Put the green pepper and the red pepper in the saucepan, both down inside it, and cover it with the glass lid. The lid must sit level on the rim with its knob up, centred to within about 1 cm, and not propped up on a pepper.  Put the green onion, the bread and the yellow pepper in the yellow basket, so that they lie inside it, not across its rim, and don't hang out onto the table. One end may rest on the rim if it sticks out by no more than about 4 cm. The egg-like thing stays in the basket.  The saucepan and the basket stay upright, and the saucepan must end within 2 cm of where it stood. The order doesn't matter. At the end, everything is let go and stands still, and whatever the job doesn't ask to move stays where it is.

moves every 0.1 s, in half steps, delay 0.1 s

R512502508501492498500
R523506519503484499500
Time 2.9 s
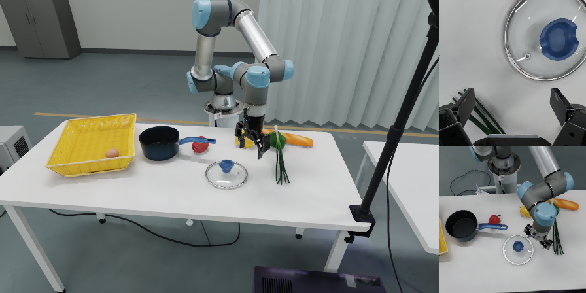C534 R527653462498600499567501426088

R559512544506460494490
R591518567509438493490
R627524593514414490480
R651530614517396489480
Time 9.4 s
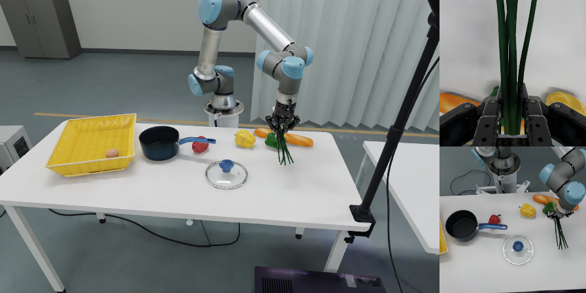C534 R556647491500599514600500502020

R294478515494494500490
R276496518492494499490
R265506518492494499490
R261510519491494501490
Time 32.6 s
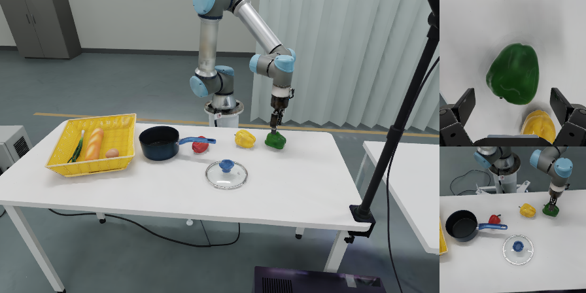C534 R561660518500600500541500591087

hold
R498512499
R498526499
R498550499
R498568499
R498574499
R498574499
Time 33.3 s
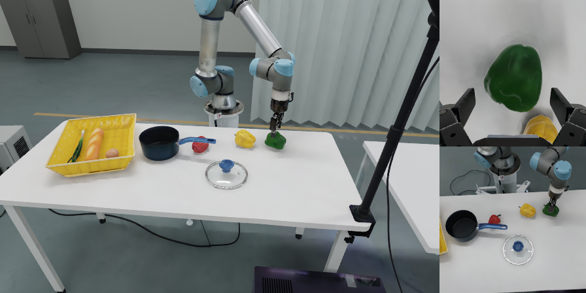C534 R561666518500600500541500591087

R498560499
R498546499
R498528499500500500460
R498516499500500500460
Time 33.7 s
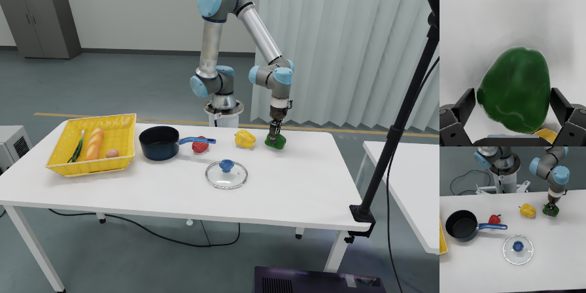C534 R561673518500600500541500591087

R498506499500500500460
hold
R498486499500500500460
R497470501500500500460
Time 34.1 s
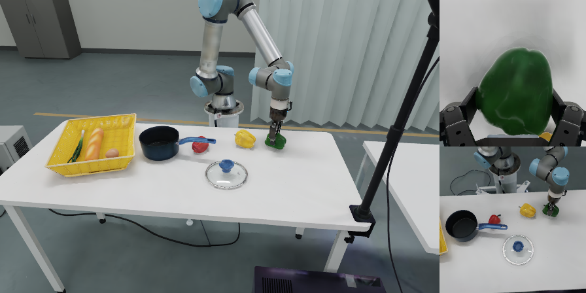C534 R561673518500600500541500591079

R497440501500500500460
R501412498501500498460
R501408496
R501410496
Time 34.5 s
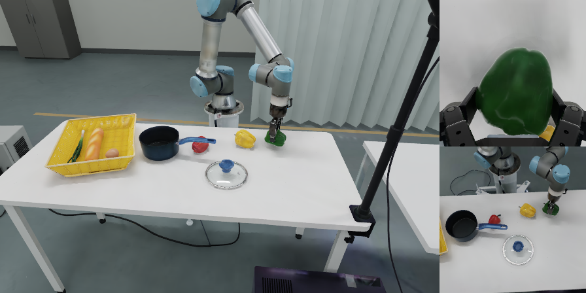C534 R561667519499600500541500591079

R501428498
R501444498
R501462498
R501476498
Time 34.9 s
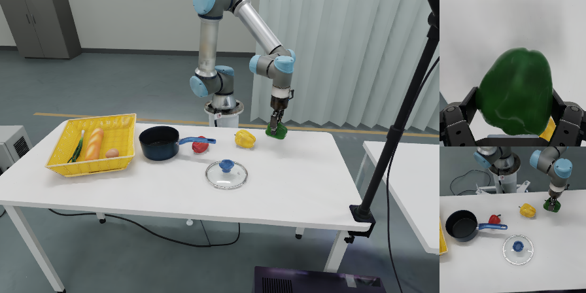C534 R561659519500600501541500591079

R501484498
R501490498
R501492498
R501496498
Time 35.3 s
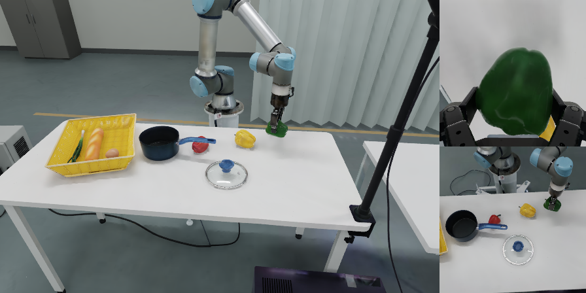C534 R561657519500600500541500591079

hold
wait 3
R496488501
R492474499499502502490
R458466498497506501490
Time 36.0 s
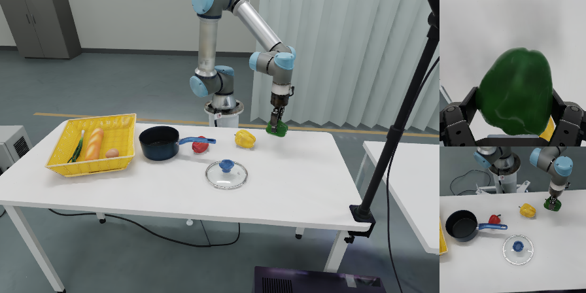C534 R561657518500600500541500591079

R425462495497512501490
R372466492495520502490
R327474493497526503490
R291480491494530504490
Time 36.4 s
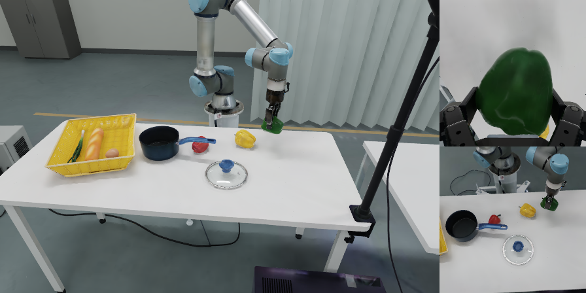C534 R551652517500600499546501589079

R271484490494532504490
R260486491494534504490
R253486491494536504490
R252486490496536505490
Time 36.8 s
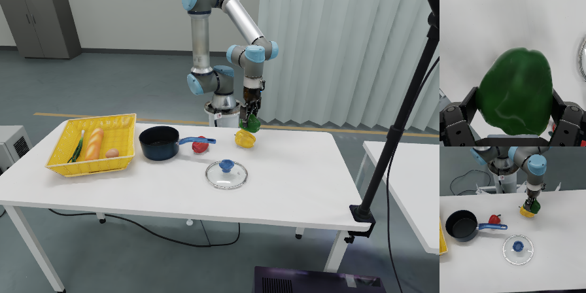C534 R523650516498600497558504582079

R252486490496536505490
R251486492495536507490
R251486492495536507490
R251484492495536507490
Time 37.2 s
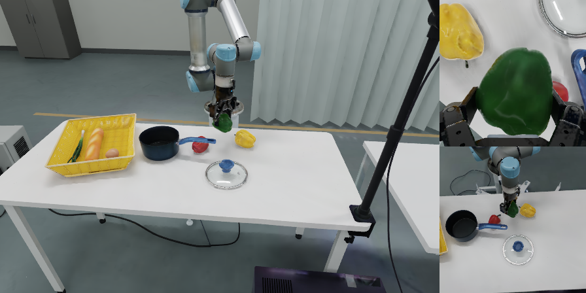C534 R494648514495600495569507572079

R252484490495536507490
R250486490495536507490
R250486490495538507490
R254486489495536507490
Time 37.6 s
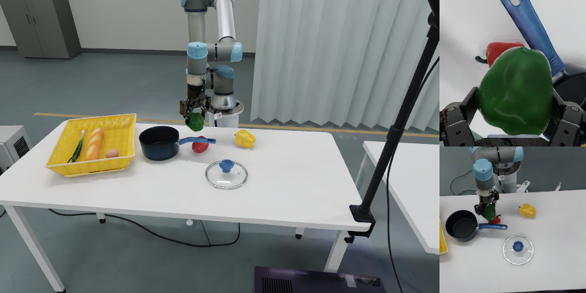C534 R464646512492599494579510560079

R258488490496536505490
R287510492498532506490
R313534495499528504490
R366566496499520504490
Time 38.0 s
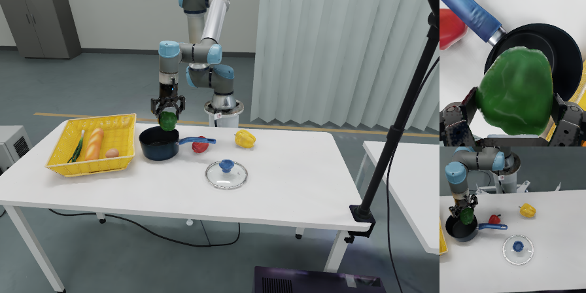C534 R437645511489599494587513548079

R408590498499512502490
R445602500499508502490
R470606500
R486602504
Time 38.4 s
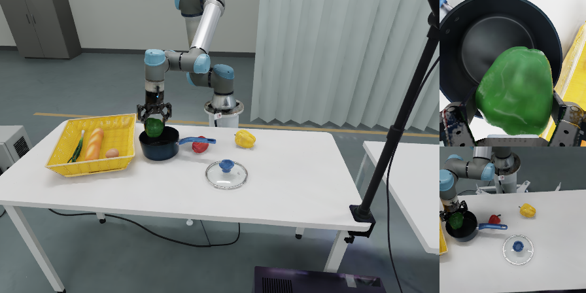C534 R426655510488599493589514543079

R494596504
R499578504
R499562504
R499540504502500501514
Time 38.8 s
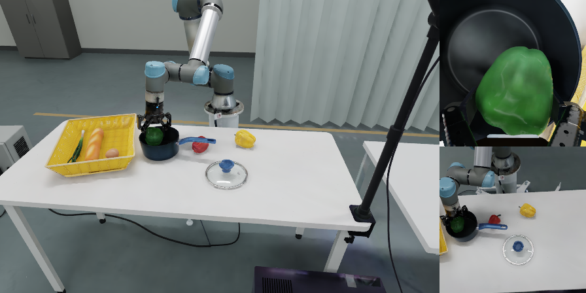C534 R425665510487599493589514543079

R499524504502500501510
R501514504502500501510
R501508504502500501510
R501506504502500501510
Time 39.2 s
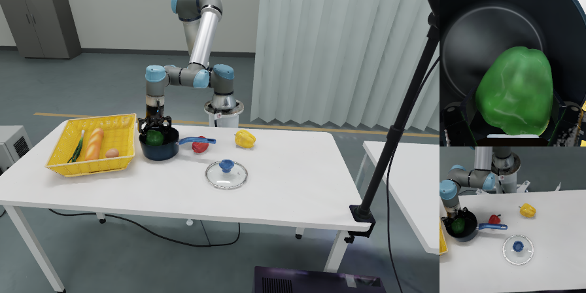C534 R425668510487599493589514543088

R501506503
R501506503
R501506503
R501504503
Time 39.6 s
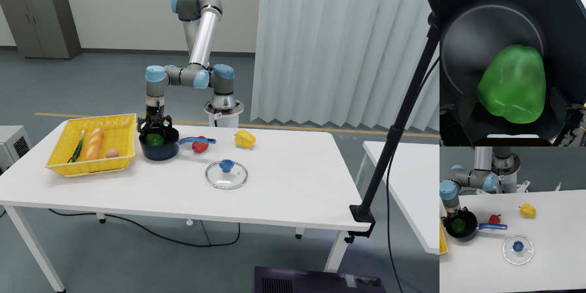C534 R425668511487599494589514543088

hold
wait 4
R501484498
R503470499
R515432499499496497500
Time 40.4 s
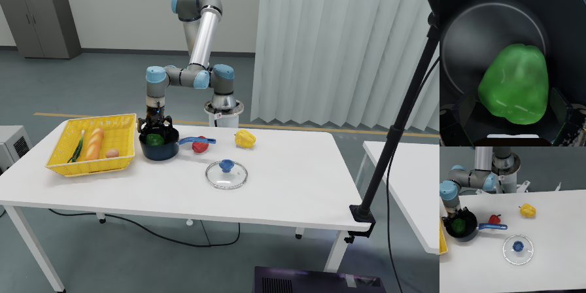C534 R425668511487599495589514543088

R528396499
R566388504499488497500
R603390508501482496500
R647422515502474494500
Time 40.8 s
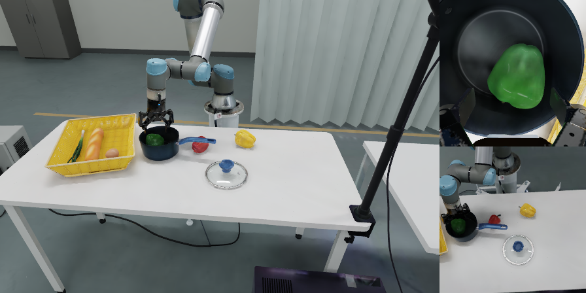C534 R430657511488599494588513546088

R683454521503468492500
R707486525505464493500
R721504528505462493500
R727516528505460493500
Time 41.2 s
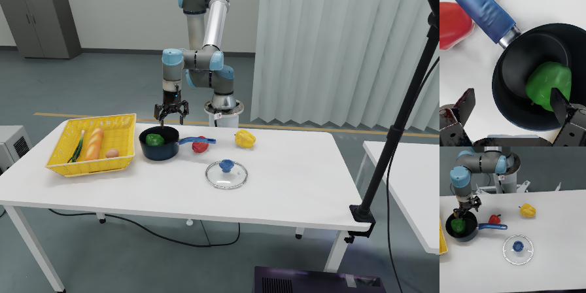C534 R452652514492600495581510557088

R731520529505460493500
R733524530505458491500
R733524530507458492500
R731524529506460494500
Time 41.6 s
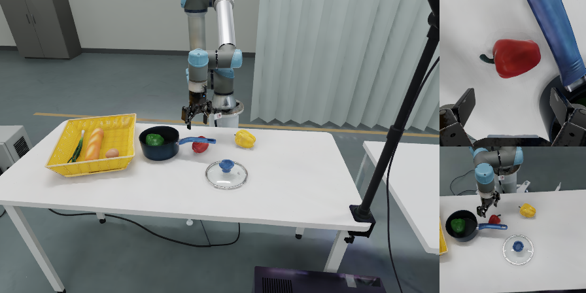C534 R480655517495600496571506570088

R729524530506460494500
R708522528506464494500
R690520526506468496500
R653516521504474495500
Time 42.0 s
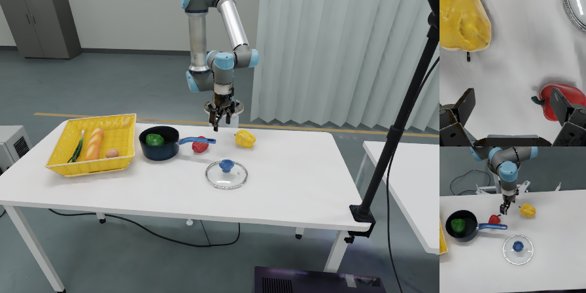C534 R506658520498600498559502581088

R623514517503478497500
R588510514503484497500
R563506509503488499500
R539504505501494498500
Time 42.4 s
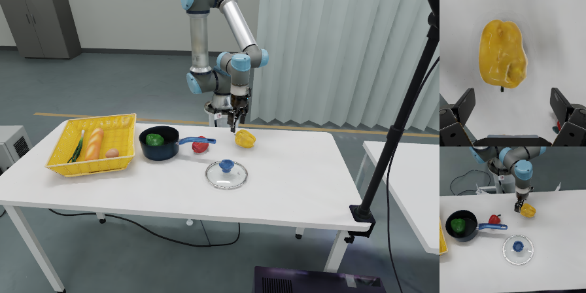C534 R520660522500600500551500586088

R523502502
R513500500
R507500498
R504500499
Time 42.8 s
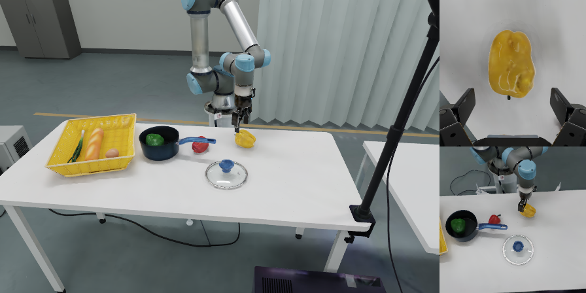C534 R523660522500600500550500586088

hold
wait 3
R498514499
R498530499
R498556499
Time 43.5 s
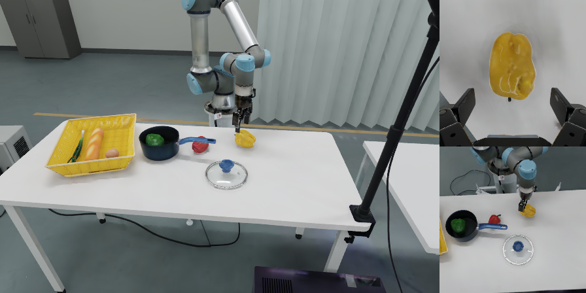C534 R523661522500600500550500586088

R498578499
R498582499
R498582499
R497566501
